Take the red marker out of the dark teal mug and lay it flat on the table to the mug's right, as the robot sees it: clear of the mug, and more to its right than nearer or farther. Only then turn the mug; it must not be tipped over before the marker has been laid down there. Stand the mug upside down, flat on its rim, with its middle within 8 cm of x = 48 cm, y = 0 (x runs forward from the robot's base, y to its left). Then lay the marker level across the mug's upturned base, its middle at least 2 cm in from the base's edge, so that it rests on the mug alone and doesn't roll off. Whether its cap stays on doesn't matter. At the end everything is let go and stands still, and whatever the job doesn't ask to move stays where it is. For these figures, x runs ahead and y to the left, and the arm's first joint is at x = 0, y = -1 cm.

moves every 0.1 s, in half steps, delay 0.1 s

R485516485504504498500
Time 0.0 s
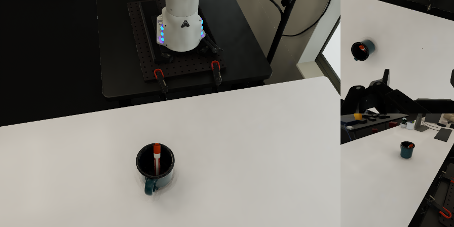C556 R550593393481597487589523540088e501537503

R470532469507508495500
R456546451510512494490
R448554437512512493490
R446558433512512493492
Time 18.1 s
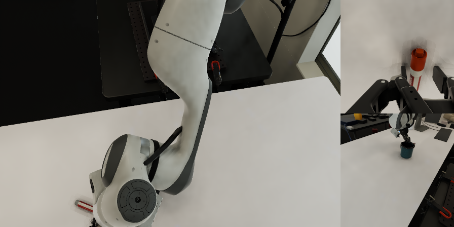C556 R450704305460590518460501408044e513581387

R500502494
R500502496
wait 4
R501488497502498499500
R502472499502496499500
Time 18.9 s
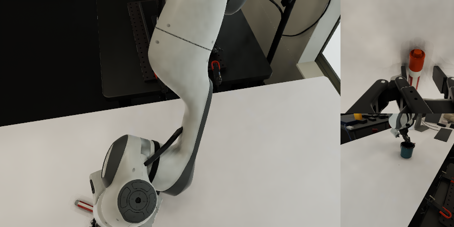C556 R450704304460590518460500408044e513581387

R507458501508486492500
R511448506514478488500
R521446513520470481500
R527446519522466476500
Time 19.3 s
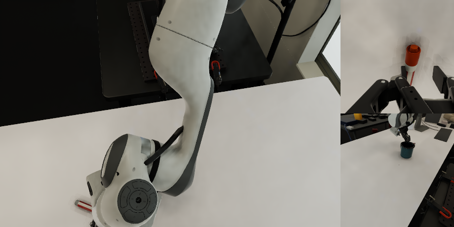C556 R450700303460590517470505405044e513580387

R534452520525462472500
R537454521524460470500
R539458521524458470500
R539458521524456470500
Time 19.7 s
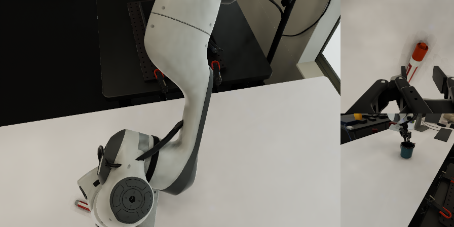C556 R454696304468592520491518402044e510576389

R537458521523456471505
R537458521523454471505
R535456522521454472505
R535456522521454472500
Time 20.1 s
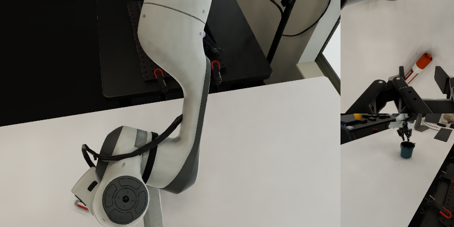C556 R459693305475594523513526404049e508573390

R535456522521454472500
R535456522519454473500
R534456520516454472500
R534456520516454472500
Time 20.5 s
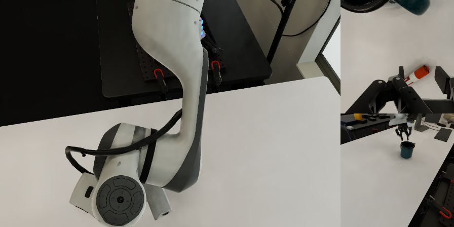C556 R465690307483595526542531415050e505571391

R533456523516454472500
R533456521514454470500
R534456520514454470500
R534456520511454469500
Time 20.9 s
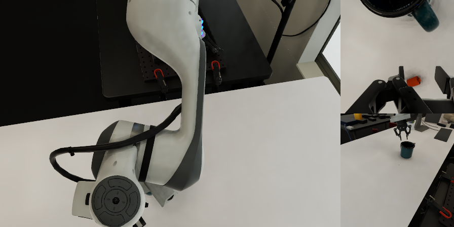C556 R470687308491595529565528429050e502569392

R536456520511454469500
R537456521511454469500
R539456521510454468500
R536456520508458468500
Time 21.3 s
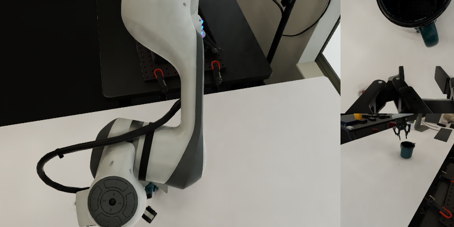C556 R476684310497595532583520448050e500568393

R526462515505470476500
R521464515504474479500
R521466515503476481500
R521464515503476481500
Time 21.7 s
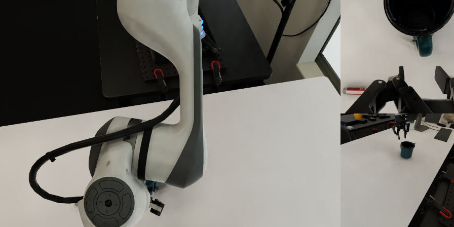C556 R479682310503594534592511463050e498568393

R520464516504480483500
R520464516504480483500
R519464514504480483500
R516466513503482486500
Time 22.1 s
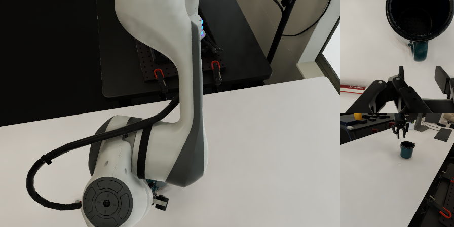C556 R482681311506593535596504473050e498567394

R510468513502488490500
R505470513502494495500
R505472511
R503472512
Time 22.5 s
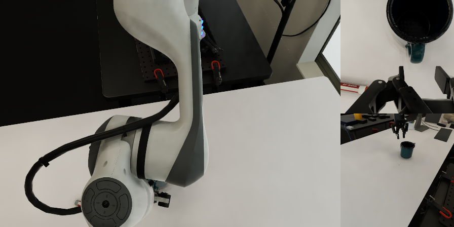C556 R483681311508593536597501477050e497567394

R503472512
R503472512
R503472512
R503472512
R502476510
R499484507
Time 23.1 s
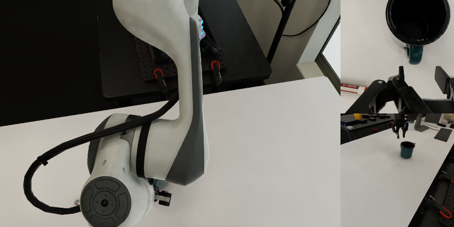C556 R484678312509593536597500477050e497566394

R499494507
R499502507
R499506507
R499506507
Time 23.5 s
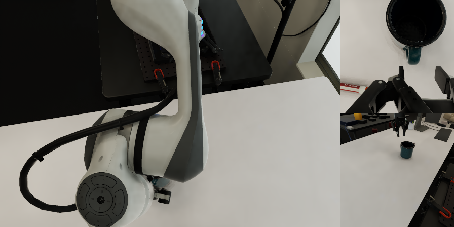C556 R484676312509593536597499477050e496565395

R499506507
R498506505
R497504503
R496502500
R496500500
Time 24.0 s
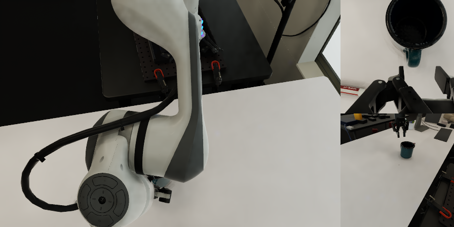C556 R484677313509592537597499477050e496565395

R495500498
R495500498
R495500498
R495500498
R495500498
R496500500
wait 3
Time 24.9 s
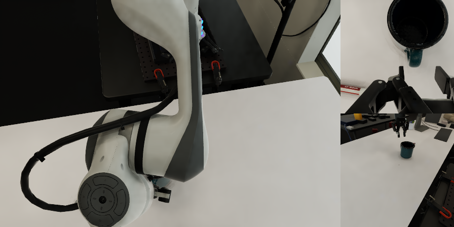C556 R483677313509592537597500478050e496565395

hold
R501518502
R502532506
R503548512500502500500
R504554514
R505554511
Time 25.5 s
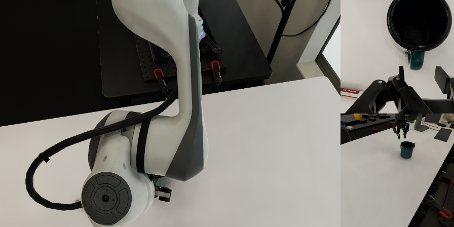C556 R484681315509592537597500478050e496565395

R502540506
R503536501
R502534499
R501534497
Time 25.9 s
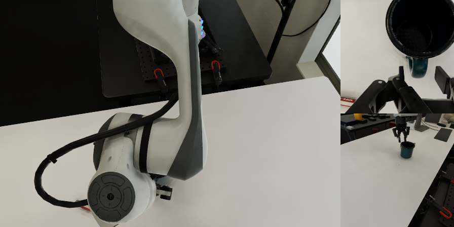C556 R484686317509592537597500478050e496565395

R501534497
R501532497
R501532497
R501532497
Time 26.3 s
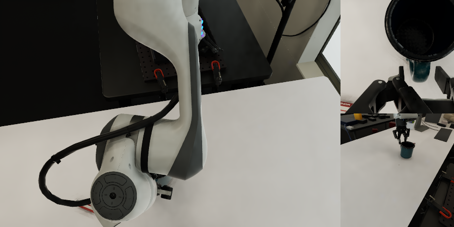C556 R484688319509592537597500478050e496566395

R502528495
R501522493
R501518491
R500516489
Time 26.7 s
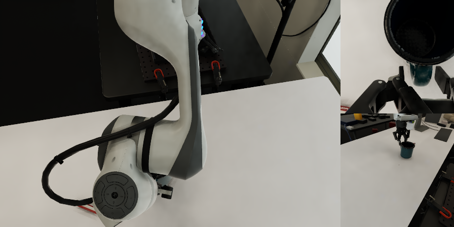C556 R485690319509592537597500478050e496566395

R500514489
R500514489
R500514489
R500514489
R500514489
R500514489
R500510489
R500506489
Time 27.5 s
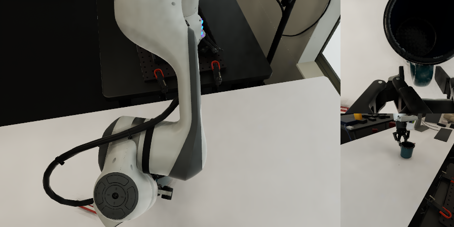C556 R485691319509592537597500478050e496566394

R500502489
R500500489
R500500489
R501500491
R501500491
R501500491
R500500494
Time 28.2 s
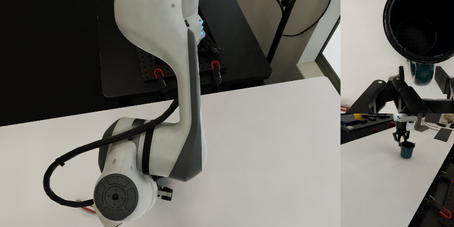C556 R484692318508593537597500478050e496567394

R500500494
R500500496
R500500496
R500500496
R500500496
R500500496
R500500496
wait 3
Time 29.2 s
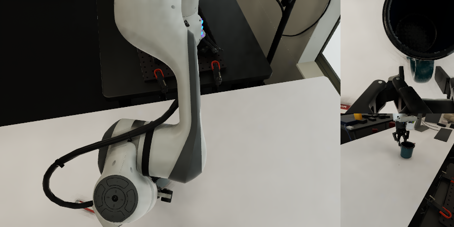C556 R484692318508593536597500477050e496568394

hold
hold
R502498504502502499460
R502498504502502499460
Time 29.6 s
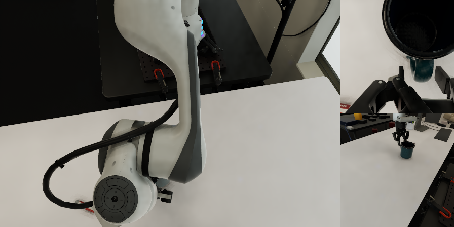C556 R484692317508593536597500477049e496568394

R502498504502502499460
R503498503500500500462
R503500501500500500471
R503500501500500500476
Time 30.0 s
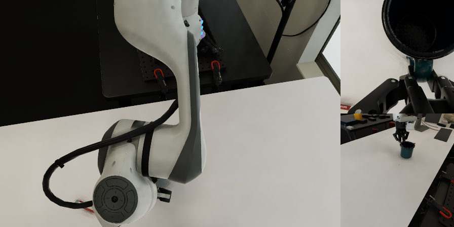C556 R484692318508593537597500477023e496568394

R503500501500500500476
R503500501500500500476
R503500501
R503500501
R503500501
R503500501
R503488503497502499490
R506476504494506500490
R510462509484512504490
R514448514474518506490
R519438525467524509490
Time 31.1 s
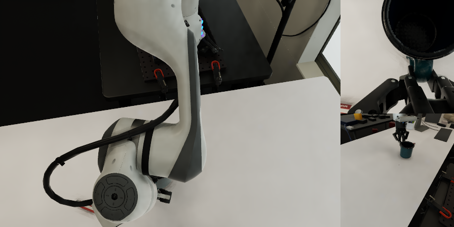C556 R485691316508594532596501472024e497564396

R524432538462528513490
R528430551461530516490
R530428561461530516490
R530430568462532518490
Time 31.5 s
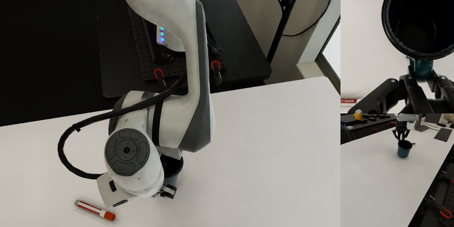C556 R488686316505599512591501458023e500553404

R528432568461532521490
R527436569462530522490
R528438566462528524490
R531440565463528526490
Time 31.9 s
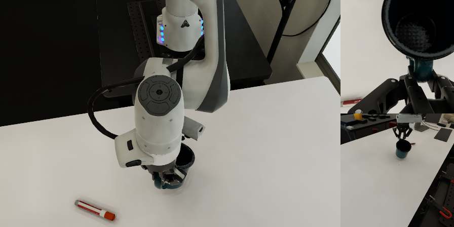C556 R493680322494600494582502443023e506542415

R534442562463528526490
R540446559463528526490
R543452556466528523490
R535460544473520513490
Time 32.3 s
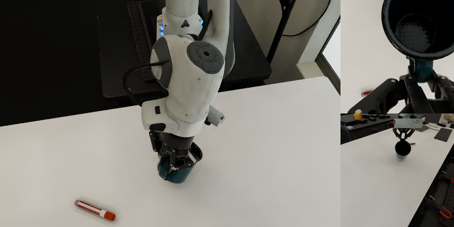C556 R497676328475595480572505431023e512537424

R538462540471520514490
R539464538471522519490
R543466541470526526490
R548466543471528529490
